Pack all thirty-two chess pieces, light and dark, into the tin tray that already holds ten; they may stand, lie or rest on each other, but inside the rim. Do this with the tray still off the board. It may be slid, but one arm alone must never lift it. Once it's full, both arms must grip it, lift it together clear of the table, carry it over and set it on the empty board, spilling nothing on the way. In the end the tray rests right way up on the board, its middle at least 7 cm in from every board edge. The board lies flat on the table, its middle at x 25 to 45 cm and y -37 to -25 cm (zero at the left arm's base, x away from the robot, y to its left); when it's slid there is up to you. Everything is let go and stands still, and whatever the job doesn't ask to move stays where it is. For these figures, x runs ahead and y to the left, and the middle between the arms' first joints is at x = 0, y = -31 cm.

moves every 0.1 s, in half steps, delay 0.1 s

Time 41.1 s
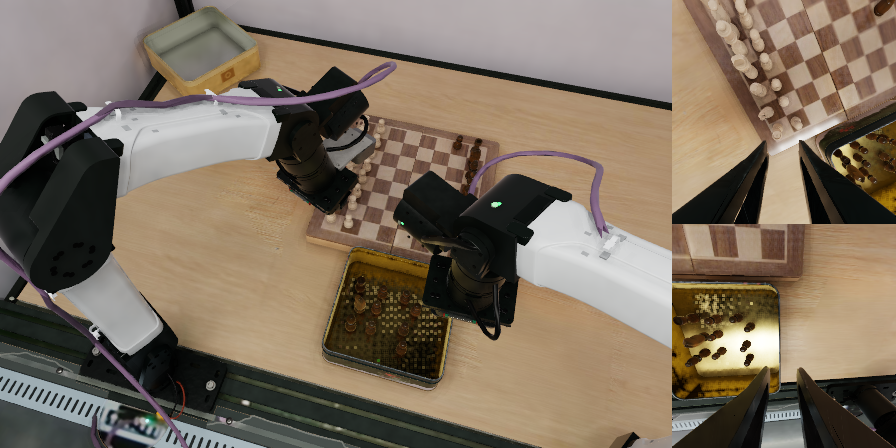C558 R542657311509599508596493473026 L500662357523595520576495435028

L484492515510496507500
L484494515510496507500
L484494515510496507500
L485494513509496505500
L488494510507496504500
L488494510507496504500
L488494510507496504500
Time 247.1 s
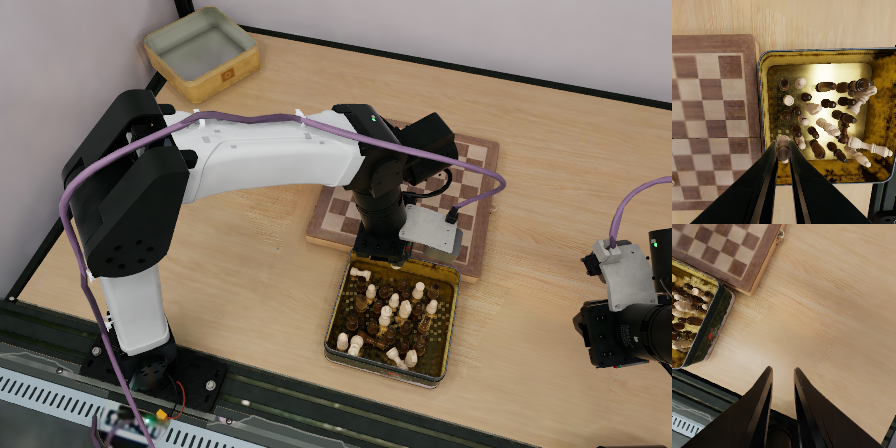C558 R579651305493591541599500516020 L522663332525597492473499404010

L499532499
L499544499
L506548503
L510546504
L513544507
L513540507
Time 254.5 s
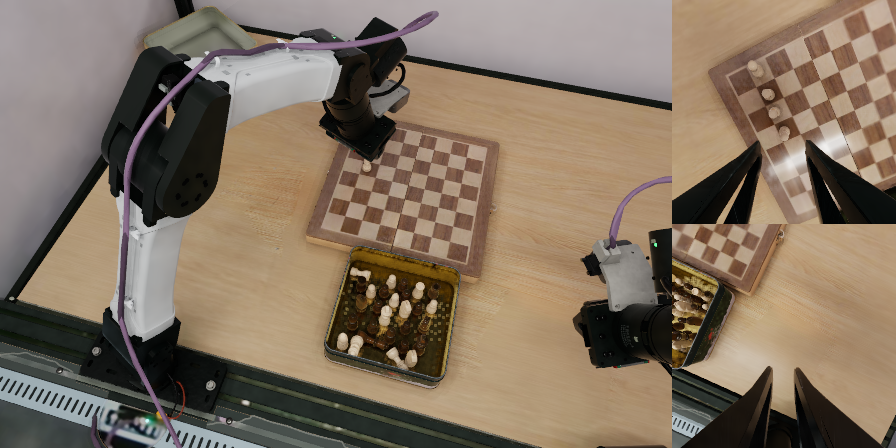C558 R579651305493591541599500516020 L515665386522594526577500436041

L497556497
L494548495
L494540495
L491530492
L491526489
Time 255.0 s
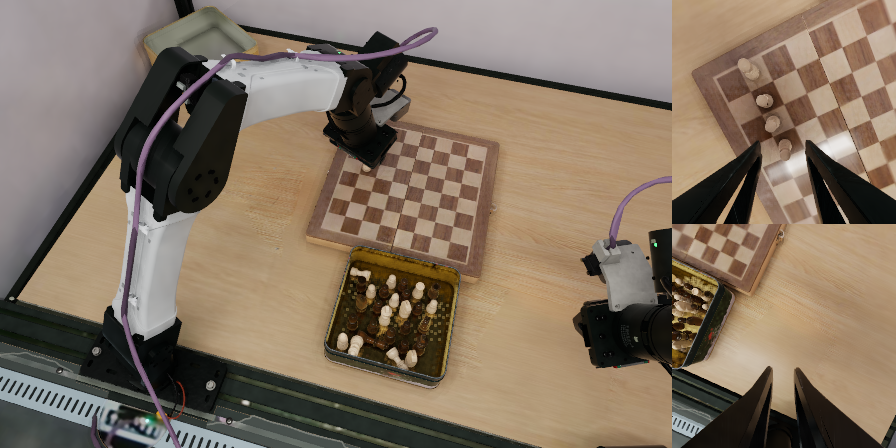C558 R579651305493591541599500516020 L516670387522594527577500436041

L488522486
L487522485494500503500
L485524484493500505500
L487522485493500505500
L487520485494500503500
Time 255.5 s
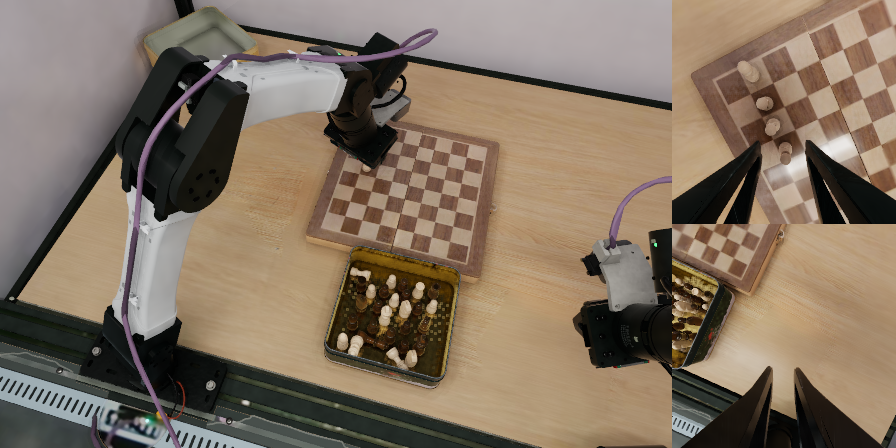C558 R579651305493591541599500516020 L516671387522594527577500436041

L488522483494500503500
L488520483494500503500
L488520483493500505500
L488518483494500503500
L488518483494500503500
L488518483494500503500
L488518483494500503500
L488518483493500505500
L490514485494500503500
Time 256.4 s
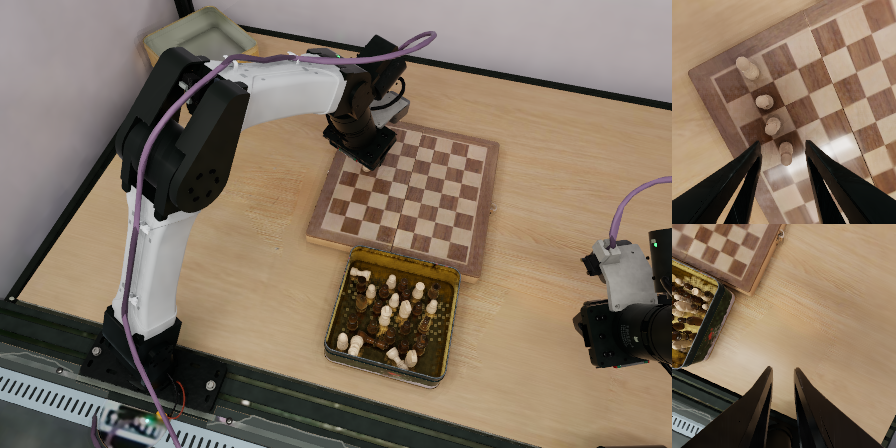C558 R579651305493591541599500516020 L515673386521594526577500436041

L494506492
L495504493
L495504493
L497502494
L497502494
L497502494
L497502494
L497502494
L497502494
L497502494499500501460
L496502496499500501460
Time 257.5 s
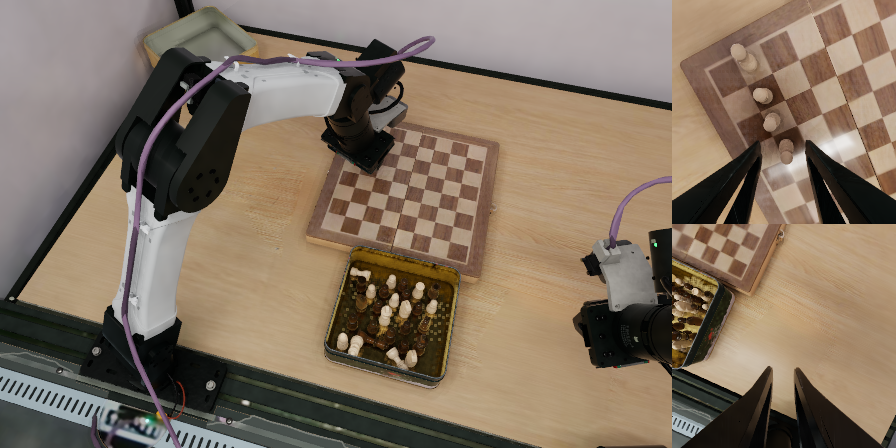C558 R579651305493591541599500516020 L514673386521594525577500436024

L497500497499500501476
L498500496499500501488
L498498496499500501488
L498500496499500501488
L498484496
L497470494
L495442490
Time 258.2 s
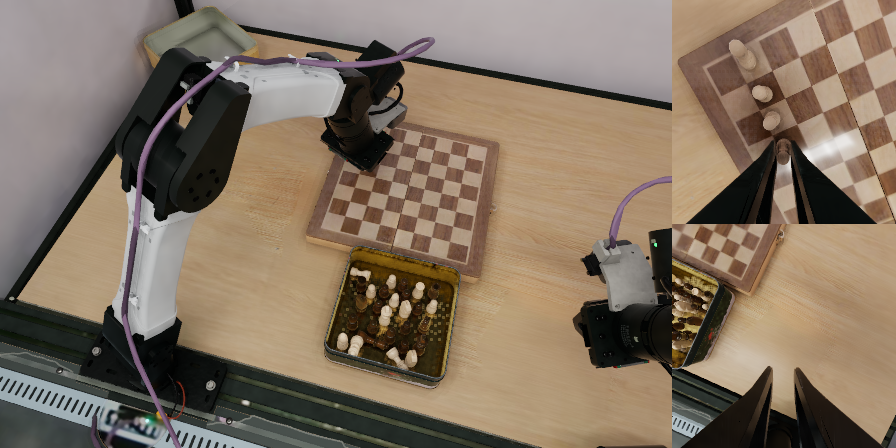C558 R579651305493591541599500516020 L514673385520595524577500436012

L495414487
L497394468501518499490
L501380449506534497490
L503398418506558497490
L507426395501574499490
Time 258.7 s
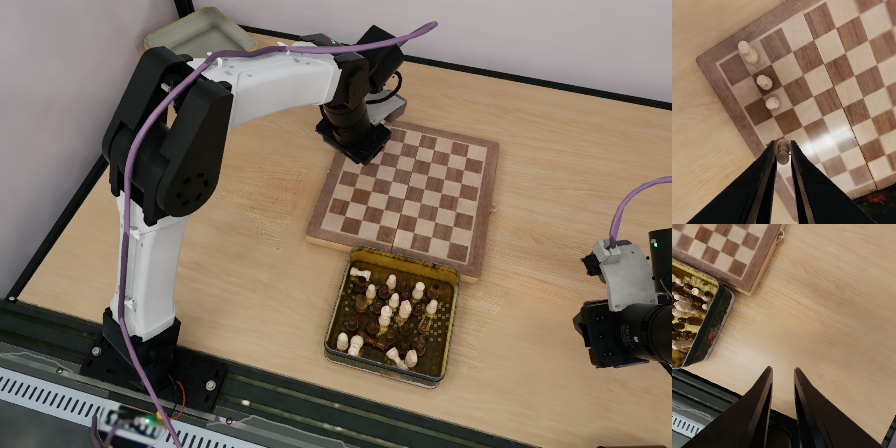C558 R579651305493591541599500516020 L512660380522595523568502427012

L508462374499586501490
L508486362493590505490
L506492364493592505490
L509484369496592502490
L508482371497594500490
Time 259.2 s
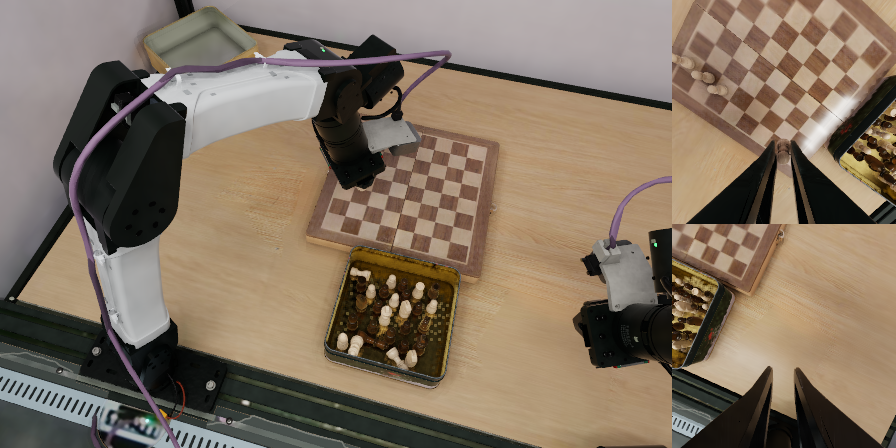C558 R579651305493591541599500516020 L512659358526596508523501403012

L505480368497594500490
L504488375494586500490
L500496383494576500490
L499510407493552499490
L497520427494532497490
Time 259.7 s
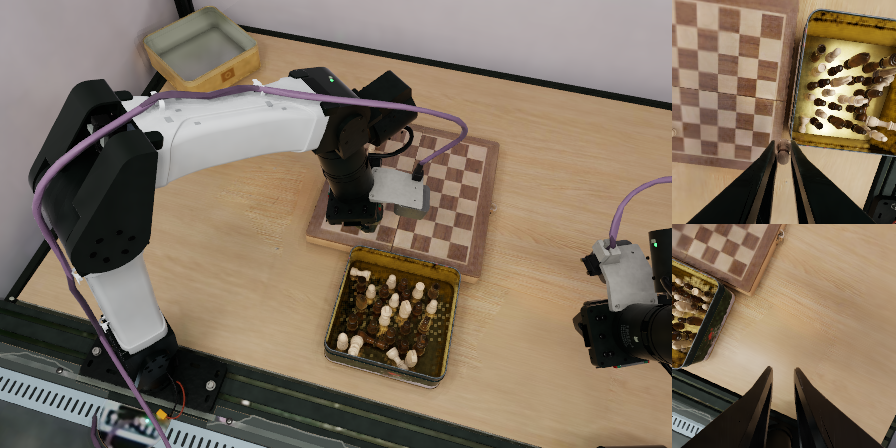C558 R579651305493591541599500516020 L512659341524597496481500402012

L501516452496516496490
L507510471498510493490
L515494484500506492490
L515488487498506490490
L514486485498506493490
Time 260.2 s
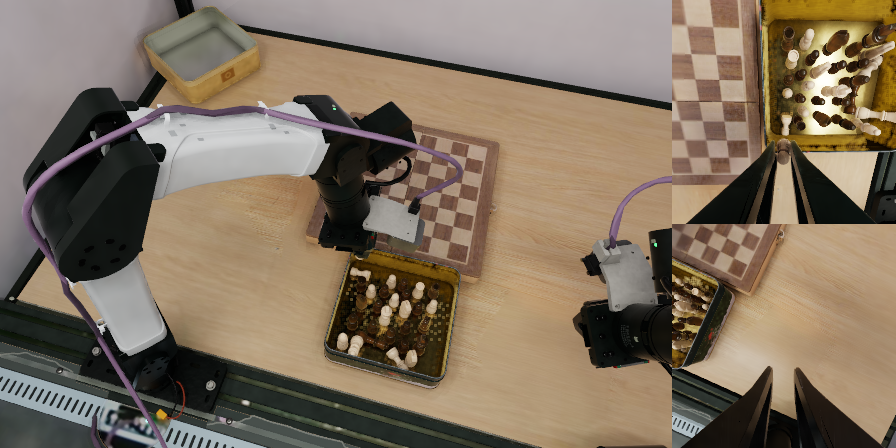C558 R579651305493591541599500516020 L511664337522597493476499403012

L512486484498506493490
L511486483498504493490
L509486484498504493490
L509486484498504493490
L509486484497504494490
L509486484497504494490
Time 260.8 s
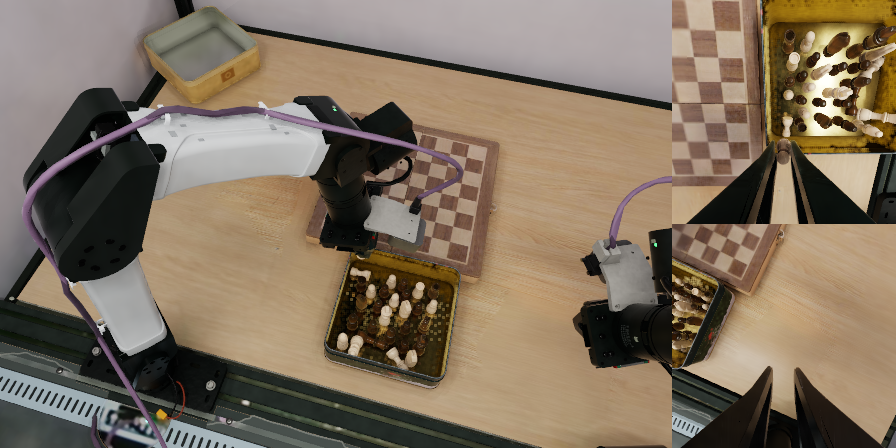C558 R579651305493591541599500516020 L511664337523597493476499403012

L509486484497504494490
L509486484497504494490
L509486484497504494490
L509484484497504494490
L508486486497504494490
L505486488497502494490
L504488493
L503490494
L503492494
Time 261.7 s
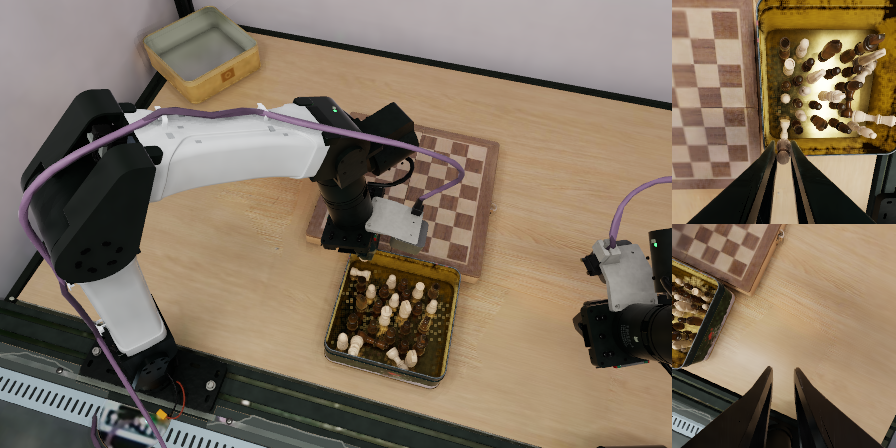C558 R579651305493591541599500516020 L512663336524597492475499403012

L503492494
L501492496
L501492496
L501492496
L501492496
L501492496
L501492496
L500494497
hold
L499514499
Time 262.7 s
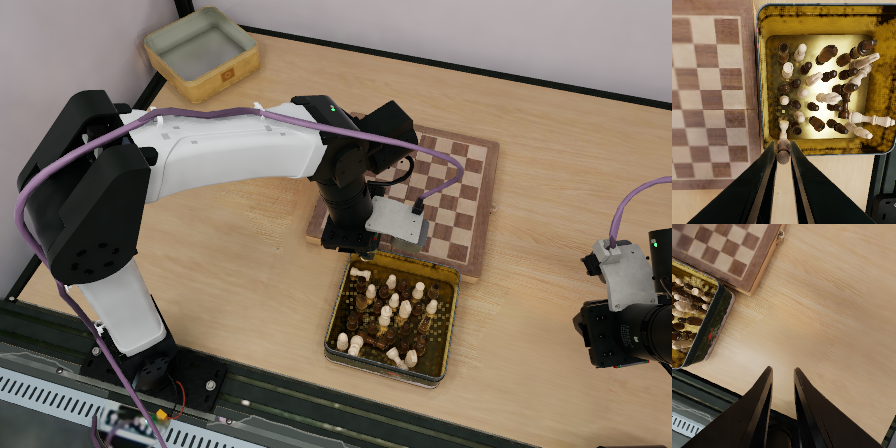C558 R579651305493591541599500516020 L512662335526596492475499403012

L499532499500502500490
L499546499
L500556503
L506552505
L509548508
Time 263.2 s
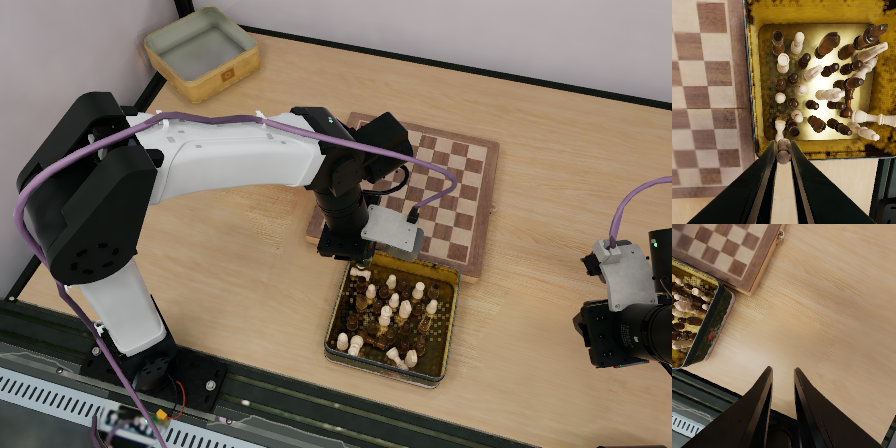C558 R579651305493591541599500516020 L511668334526596492474499403012

L509544505
L506540505
L504534504
L503528503
L501526501499500504514
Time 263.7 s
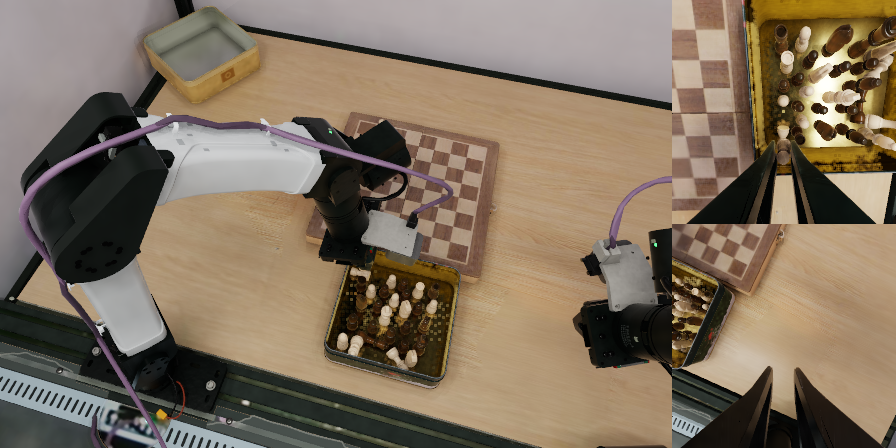C558 R579651305493591541599500516020 L512670335528596493474500403012

L500526500497500506510
L499526501497500506509
L499524501
L499522501
L499522501
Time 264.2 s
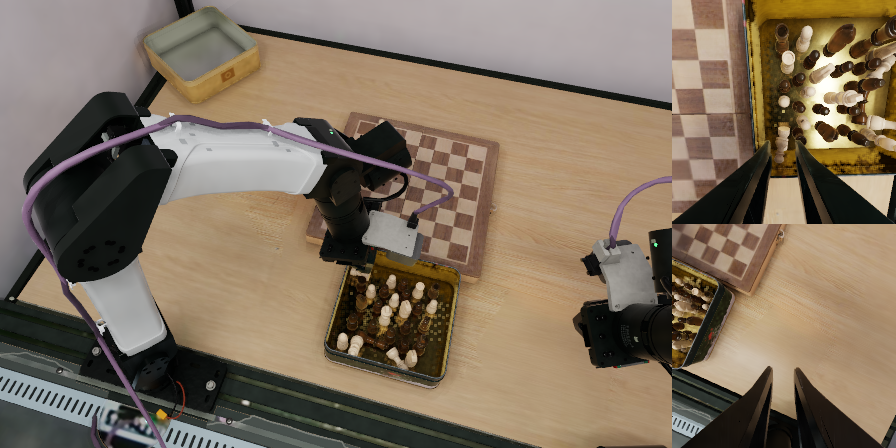C558 R579651305493591541599500516020 L512670335527596492474500403022

L499510501
L499498501
L499474501
L502448504
L507424522500490500500
L506412538501480499500
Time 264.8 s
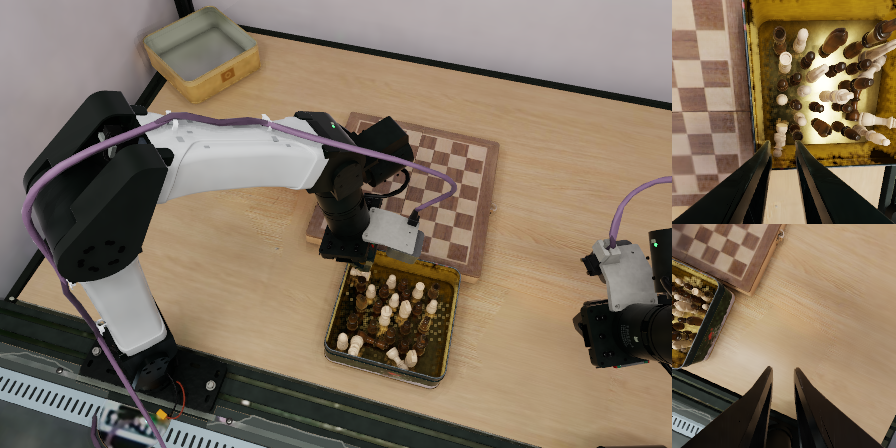C558 R579651305493591541599500516020 L513665335526596491474499404022

L500430565503456497520
L493454589501432496520
L490482605501416496513
L493496616501406496500
L505498627505404494500
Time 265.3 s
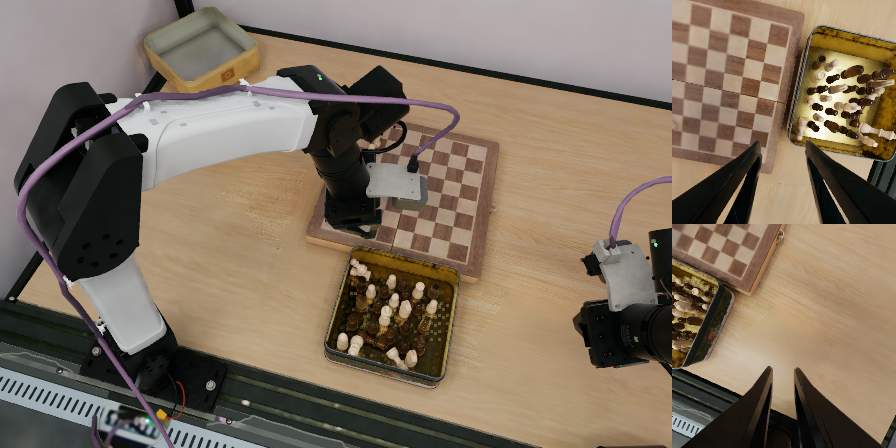C558 R579651305493591541599500516020 L512656347530595500506498400041

L512504637508402491500
L511510641508400491500
L508510641508398491500
L508506644511404491500
L510504645511410491500
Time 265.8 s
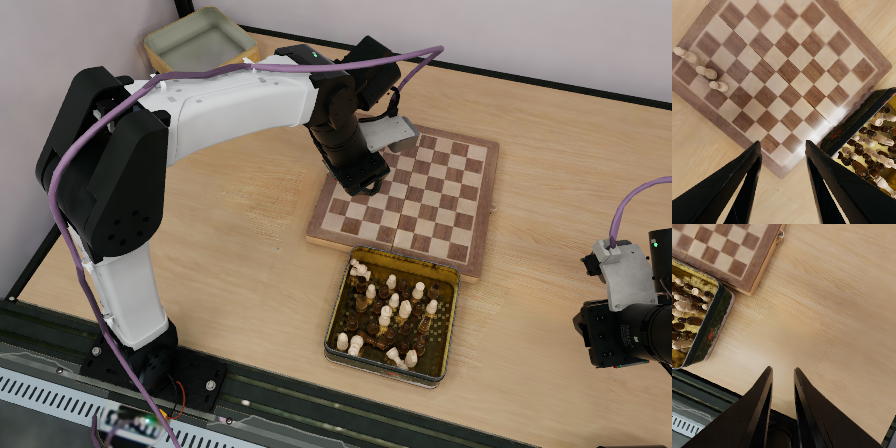C558 R579651305493591541599500516020 L513657369528594519560498420041

L507508637511434494500
L502514627508456497500
L500522606508474500500
L501526591507484501500
L501528564507490501500
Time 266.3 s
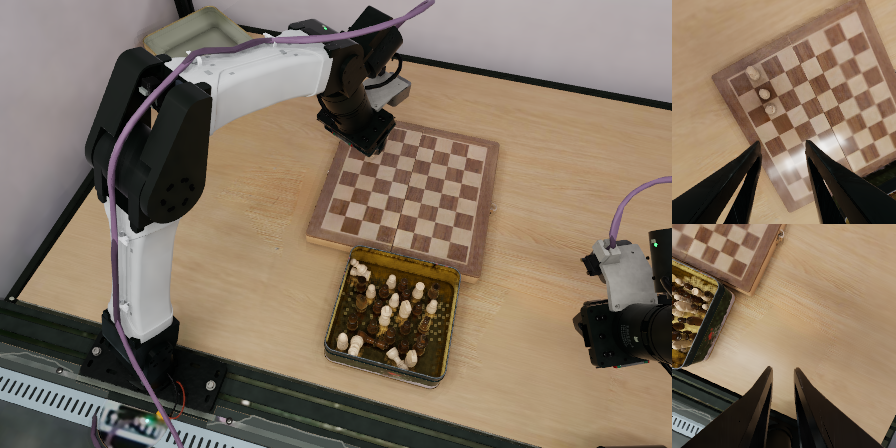C558 R579651305493591541599500516020 L514660386526593525575497434041

L503524549507492501500
L503518538507492501500
L503512535509494503500
L501510534509494503500
L501508534510494501500
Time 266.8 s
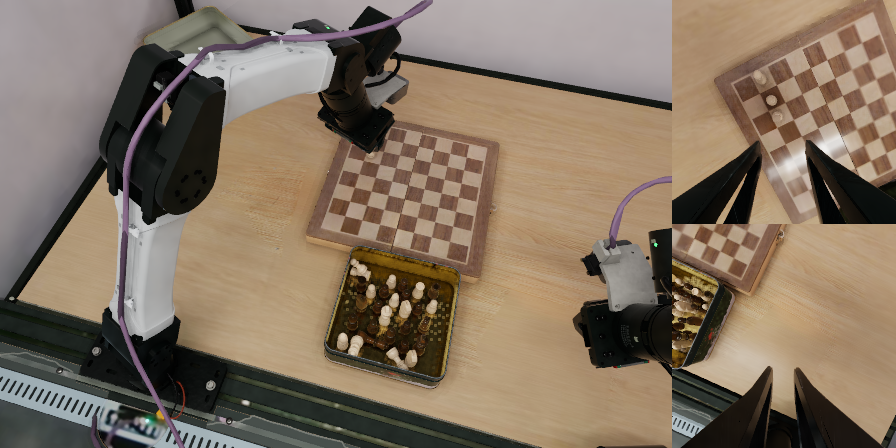C558 R579651305493591541599500516020 L514661387525593525575497434041

L501506534510494501500
L501508534510494501500
L500508533509494503500
L500508533509494503500
L498508531509494503500
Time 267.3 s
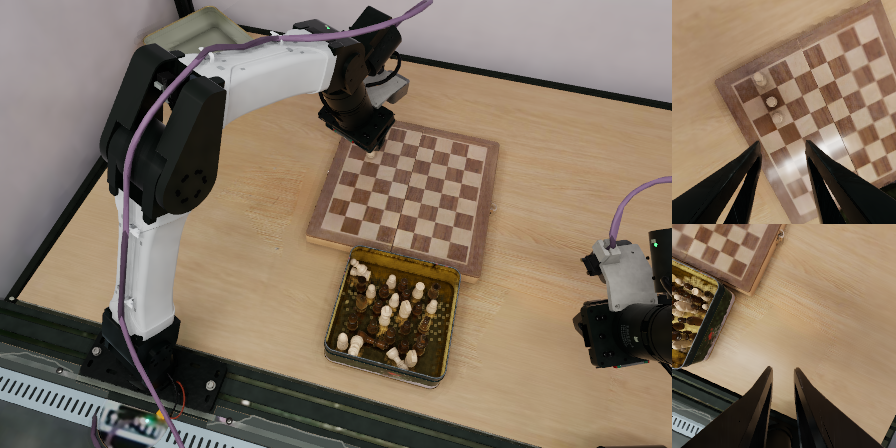C558 R579651305493591541599500516020 L515661387526593526575497434041

L498508531509494503500
L498508531509494503500
L498508531509494503500
L498508531509494503500
L500508530507494501500
L498504523504494501500
L501500514
L502496507
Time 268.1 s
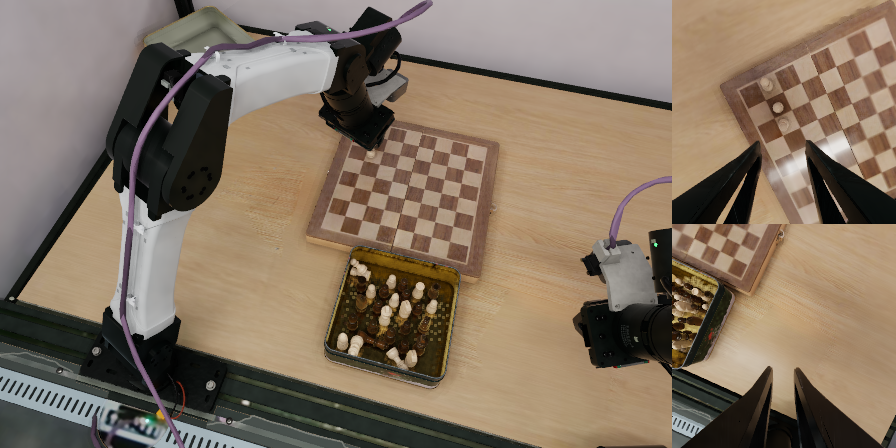C558 R579651305493591541599500516020 L514663391524593528577500436041

L502496504
hold
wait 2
L503512506
L506526508
L507538510
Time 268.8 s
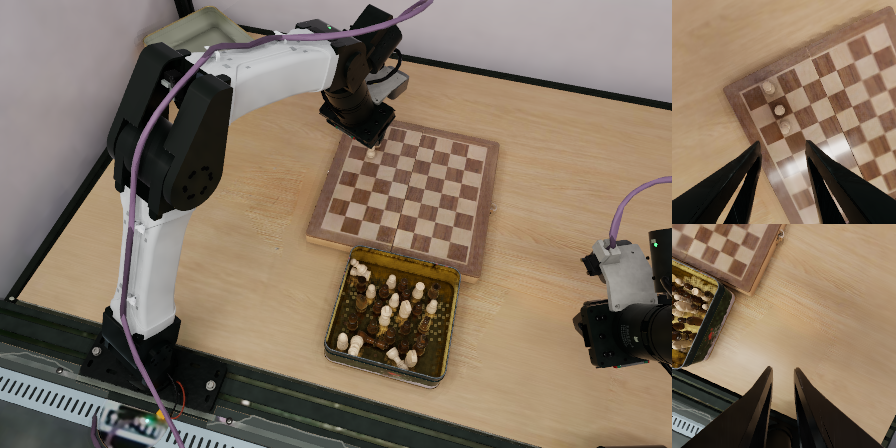C558 R579651305493591541599500516020 L515663391524593529577500436041

L509544511
L507542510
L506540505
L501536501
L499536499
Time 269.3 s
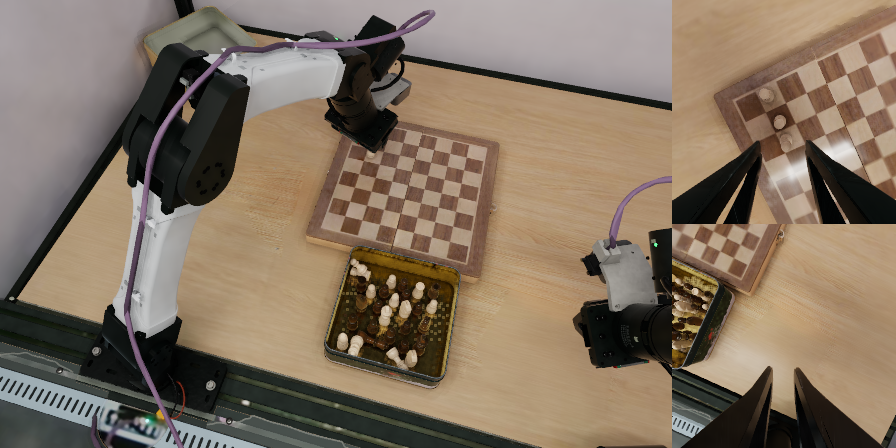C558 R579651305493591541599500516020 L517668394525592530577500436041

L495532493
L493528490
L492526488
L491524486
L490524488
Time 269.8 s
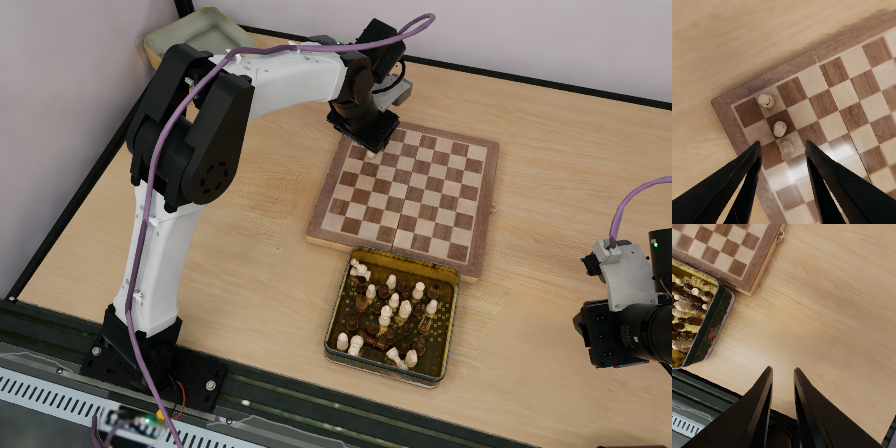C558 R579651305493591541599500516020 L518669395526592531577500436041

L491524486
L491522486
L491522486
L491522486
L491522486
L491522486
L491520489
L494514492
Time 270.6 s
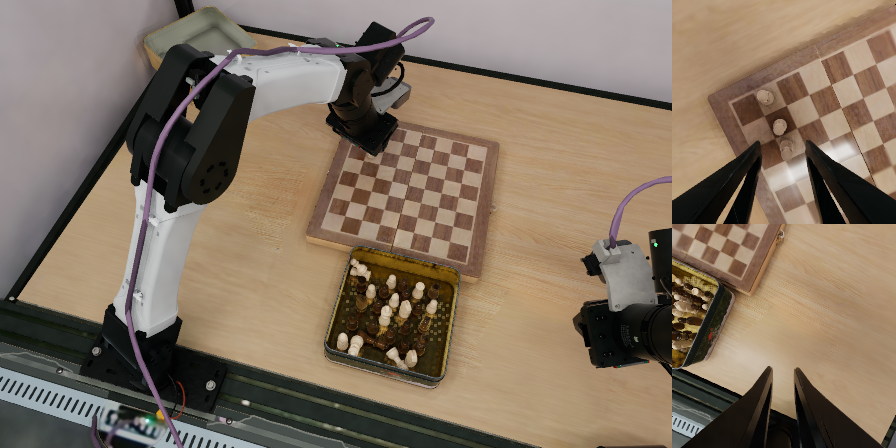C558 R579651305493591541599500516020 L517672394524592529577500436041

L498506496
hold
hold
hold
L500502497500500500460
L501500499501502499460
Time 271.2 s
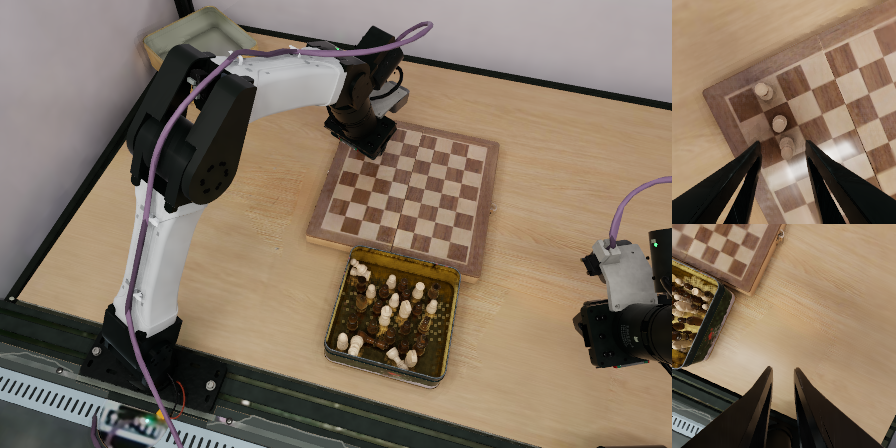C558 R579651305493591541599500516020 L516672394524593529577500437017

L501500499501502499475
L501498499501502499491
L500498497500502500491
L498498496500502500491
L497478494
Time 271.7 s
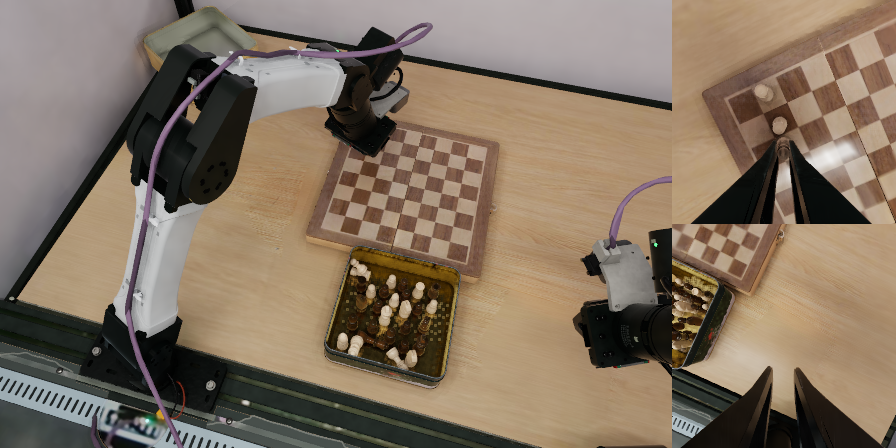C558 R579651305493591541599500516020 L516672394524592529577500437009

L495458493
L492424479
L490388466
L493380425500518500491
L500378394506536497491
L503406358504558498491
L502446333500576503491
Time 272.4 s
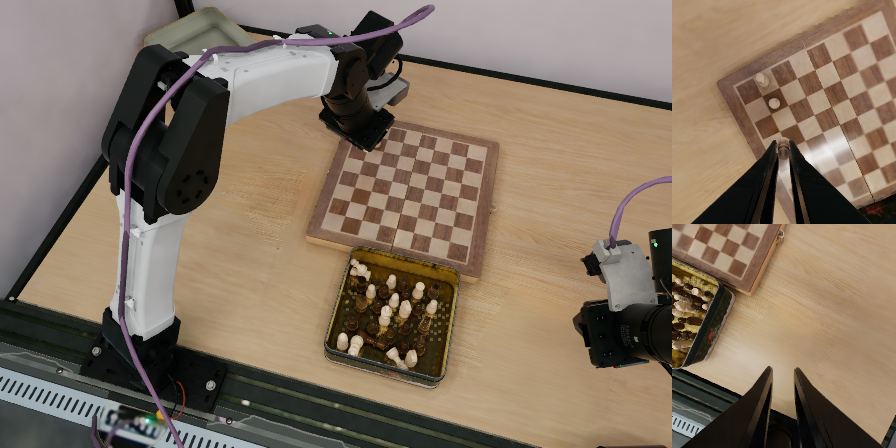C558 R579651305493591541599500516020 L514658379526593527568502427009

L503476329496588504491
L504486331496592504491
L505482333497594503491
L505476333497596500491
L505474330496596499491
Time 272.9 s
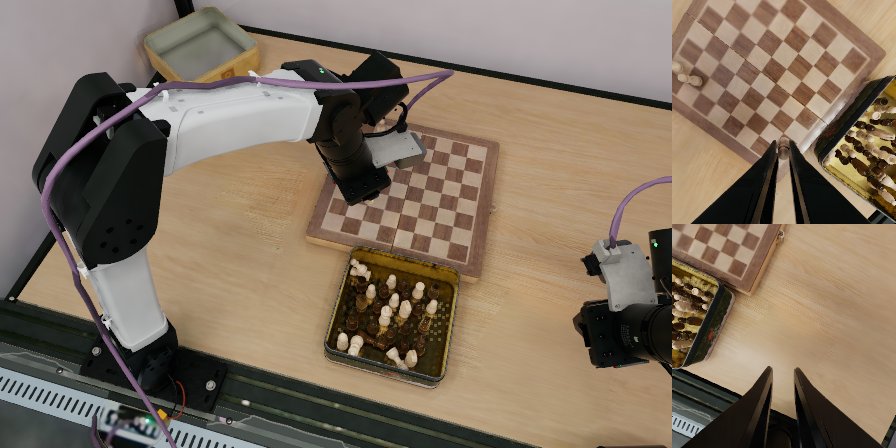C558 R579651305493591541599500516020 L515658353531595511529502404009

L499478330496594499491
L497486339494586500491
L493494349494578500491
L491510383494554500491
L490524411494534500491
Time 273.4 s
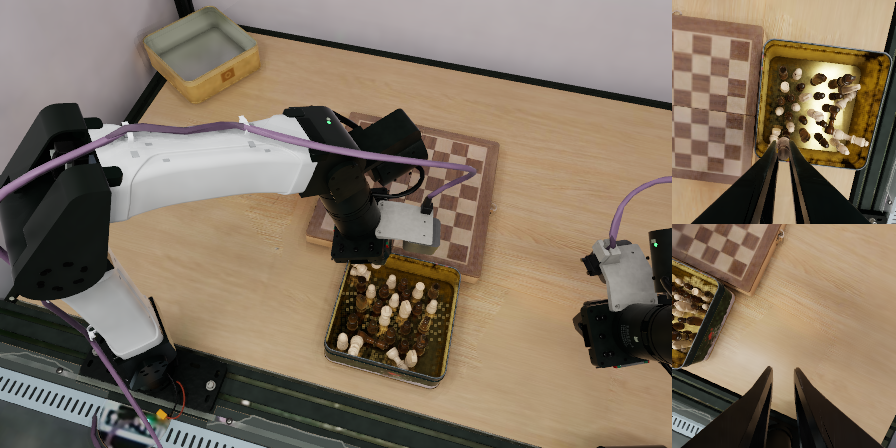C558 R579651305493591541599500516020 L515660324529595494479500402009

L492524447494518497491
L502516469497510492491
L509498484498506490491
L511488488498506490491
L511480488498506490491
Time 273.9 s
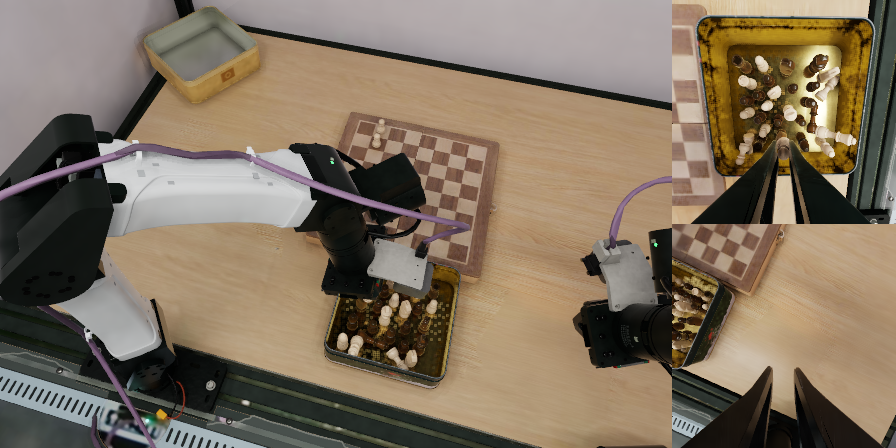C558 R579651305493591541599500516020 L513665321527596492476499403009

L509480487497506492491
L507482487497506492491
L505482486497506492491
L505482486495504493491
L504482484495506493491
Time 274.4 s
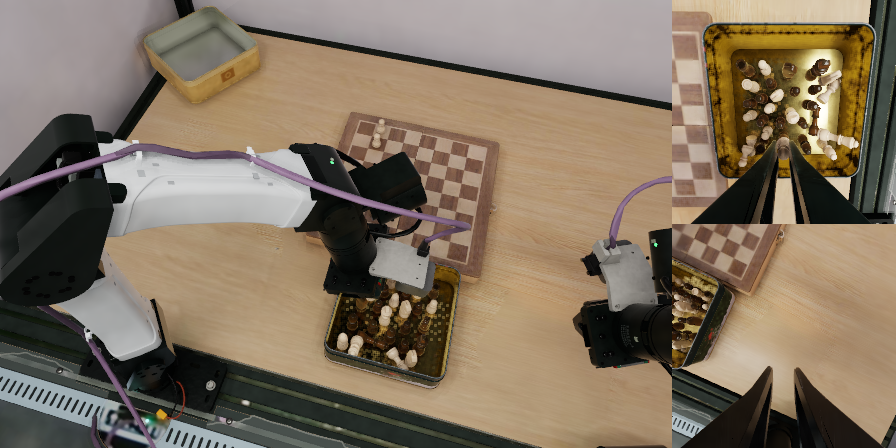C558 R579651305493591541599500516020 L514665321528596493476500403009

L504482484497506494491
L504482484497506494491
L504482484495506493491
L502482486495506493491
L502482486497506494491
L502482486497504494491
L502482486497504494491
L502482486497504494491
L502482486497506494491
L502482486497506494491
L502484486497506494491
L502486486496504496491
L502486486496504496491
L501486487496504496491
L501486487496504496491
L501486487496504496491
L501486487496504496491
L499502486496504496491
L499516486496504496491
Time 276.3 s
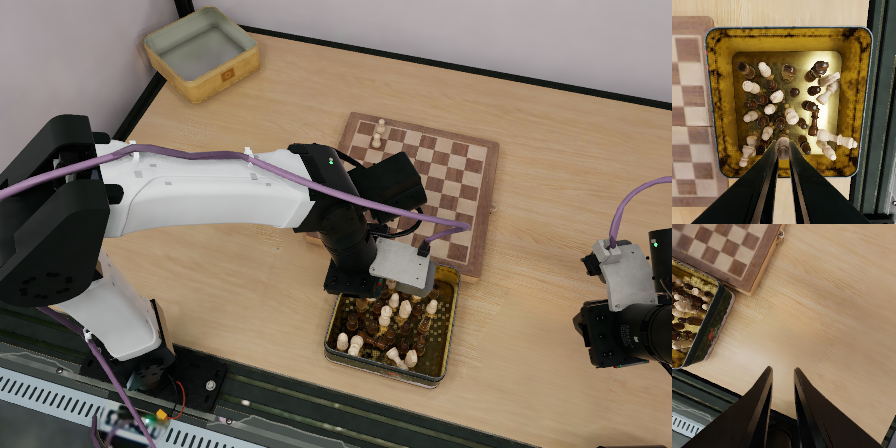C558 R579651305493591541599500516020 L514665321529595492475500403009

L499532486496504496491
L502540489
L507536493498504496491
L511534494
L511528494
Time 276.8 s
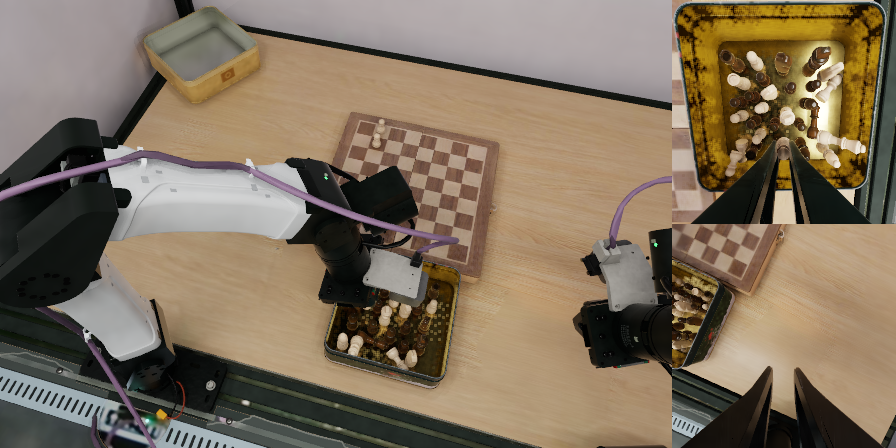C558 R579651305493591541599500516020 L513670320530595492475500403009

L508526494
L505518494
L504514496
L503512494497502500514
L501512493496502502510
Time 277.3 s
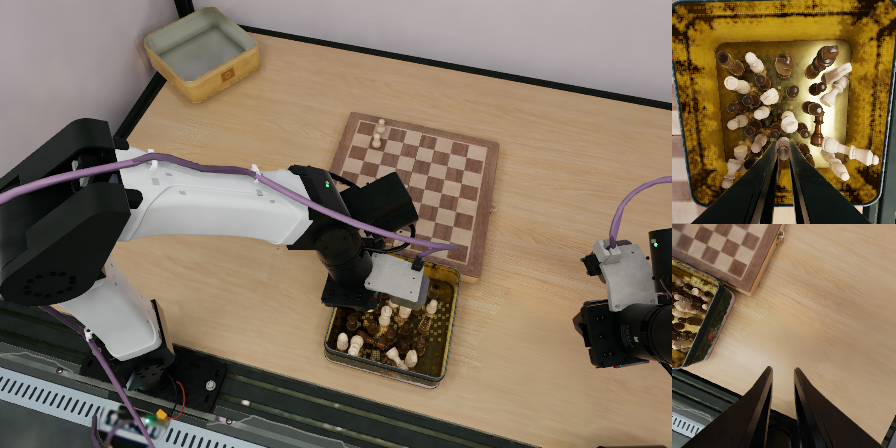C558 R579651305493591541599500516020 L514672320532595493474501403010

L498512493496502502509
L498510493
L498510493
L498510493
L498494493
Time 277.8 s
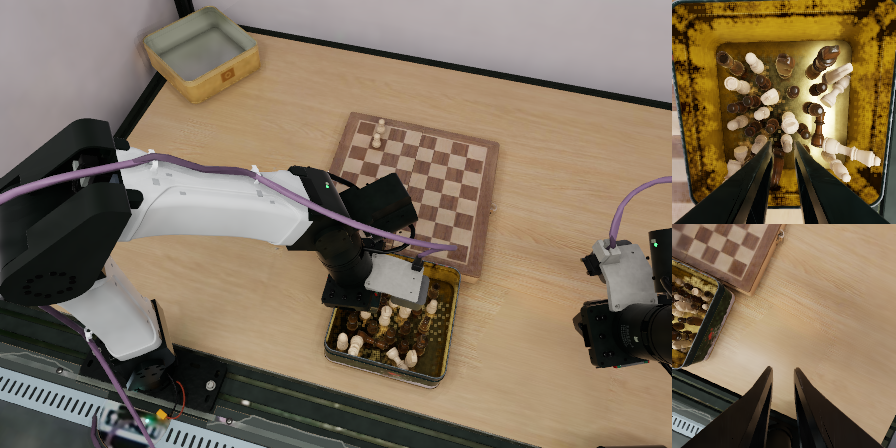C558 R579651305493591541599500516020 L514672320532595493474501403020

L498478493
L498446496
L503414500
L510392536498492496500
L505392568498482496500
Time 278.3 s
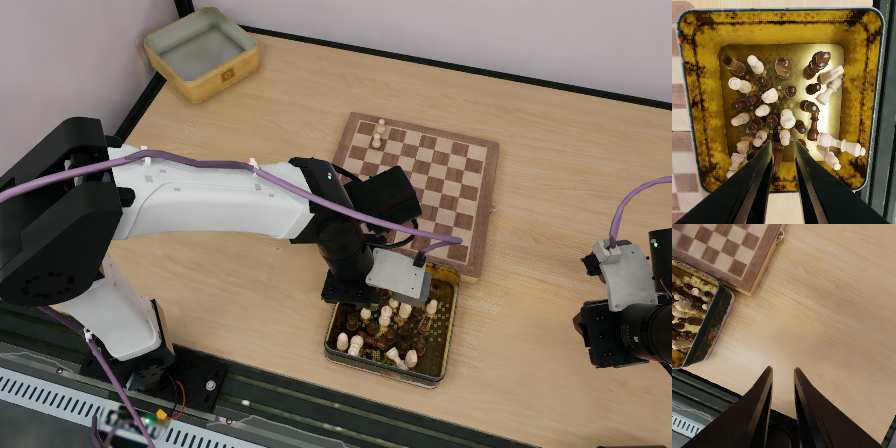C558 R579651305493591541599500516020 L515664320532595492475501403020

L494430604497456497522
L488466622497438497522
L491496628496426499515
L497506636497418497500
L510498651503412491500
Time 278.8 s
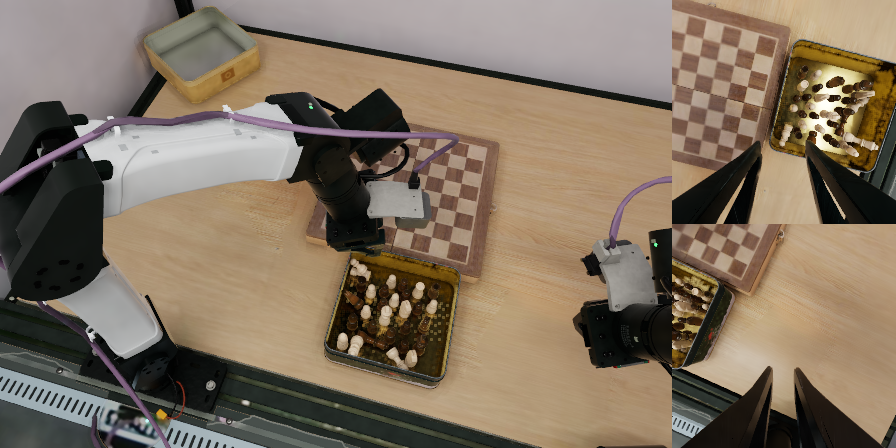C558 R579651305493591541599500516020 L513657343534594504515499401041

L516490659508408488500
L518486664509406487500
L516488665509404487500
L512488667509410487500
L508490668510416490500
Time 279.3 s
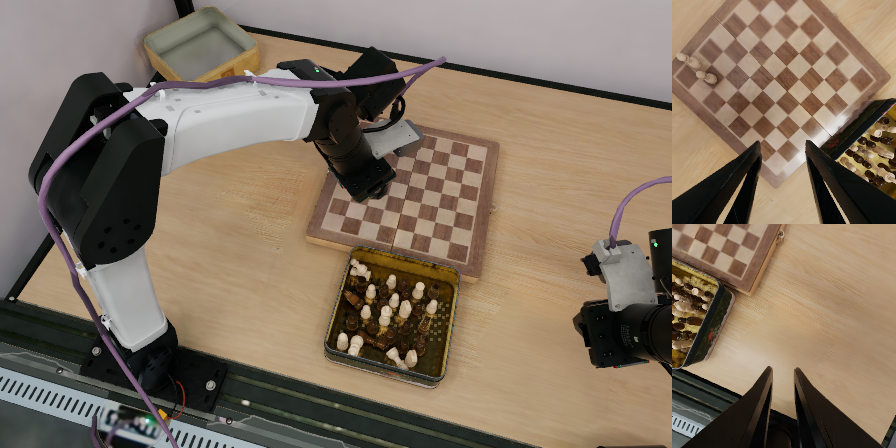C558 R579651305493591541599500516020 L516658370530592524563500423041

L506490658508442491500
L504492646508464494500
L500502617506482497500
L499512595504490501500
L501518561
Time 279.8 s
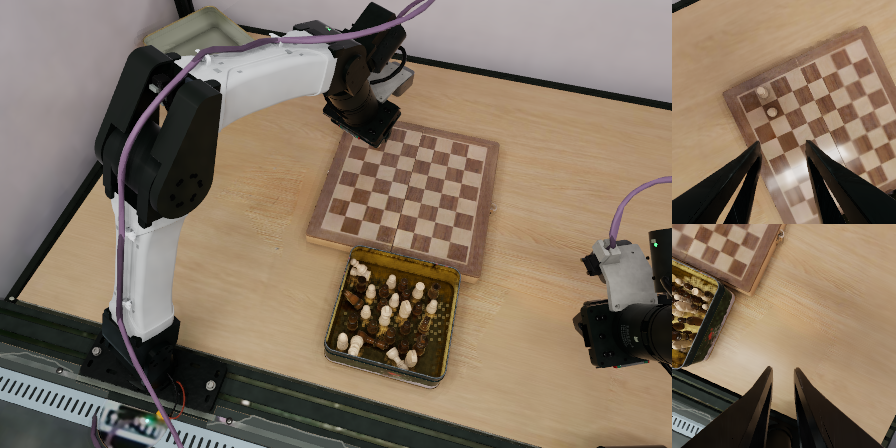C558 R579651305493591541599500516020 L517659392528590533578499437041

L500520538
L498512523
L498500520
L498496520
L498494520
